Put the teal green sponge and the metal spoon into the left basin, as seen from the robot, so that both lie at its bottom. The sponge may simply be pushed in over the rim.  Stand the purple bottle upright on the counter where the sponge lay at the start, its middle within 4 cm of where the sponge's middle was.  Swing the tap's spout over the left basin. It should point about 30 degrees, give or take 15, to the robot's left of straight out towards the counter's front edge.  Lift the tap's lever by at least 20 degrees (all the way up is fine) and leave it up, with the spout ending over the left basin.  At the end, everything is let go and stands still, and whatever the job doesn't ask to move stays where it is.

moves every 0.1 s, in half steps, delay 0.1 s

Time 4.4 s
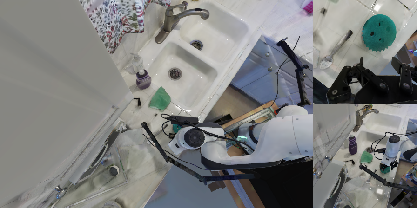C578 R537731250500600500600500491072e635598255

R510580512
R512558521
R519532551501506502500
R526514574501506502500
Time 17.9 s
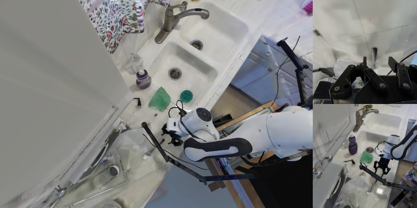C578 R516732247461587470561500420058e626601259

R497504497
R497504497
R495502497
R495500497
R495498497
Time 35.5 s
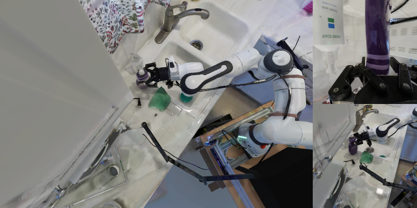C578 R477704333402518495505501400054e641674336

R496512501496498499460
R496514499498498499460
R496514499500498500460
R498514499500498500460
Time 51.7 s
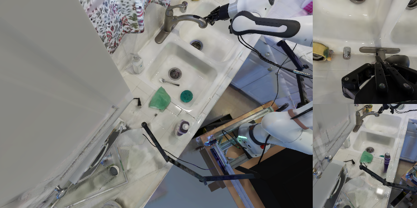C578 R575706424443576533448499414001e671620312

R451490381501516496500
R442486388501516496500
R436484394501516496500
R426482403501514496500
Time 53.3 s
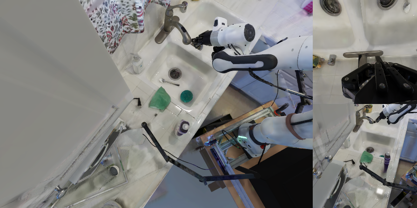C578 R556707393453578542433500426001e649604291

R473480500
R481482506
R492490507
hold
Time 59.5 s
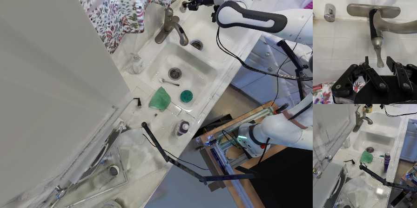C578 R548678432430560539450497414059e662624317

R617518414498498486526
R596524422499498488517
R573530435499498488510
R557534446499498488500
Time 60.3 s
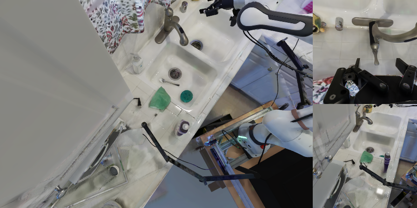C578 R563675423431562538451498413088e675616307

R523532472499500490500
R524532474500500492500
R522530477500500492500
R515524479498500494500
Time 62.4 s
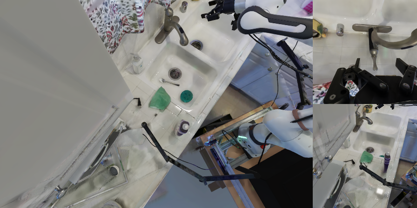C578 R567679420433564538450499413088e675614304

R496500499
hold
hold
hold
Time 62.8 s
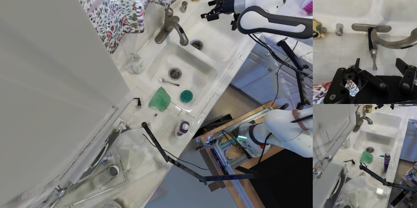C578 R566678420433564538450499413088e675614305

hold
hold
hold
hold
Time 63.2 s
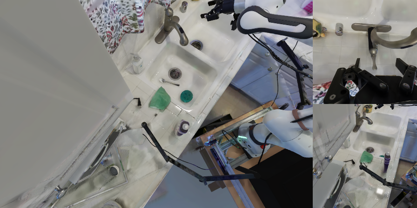C578 R566678420433564538451499413088e675614305

hold
hold
hold
hold
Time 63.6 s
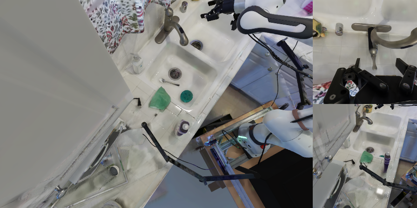C578 R566678420433564538451499413088e675614305

hold
hold
hold
hold
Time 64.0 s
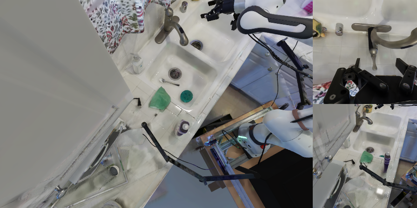C578 R566678420433564538451499413088e675614305

done
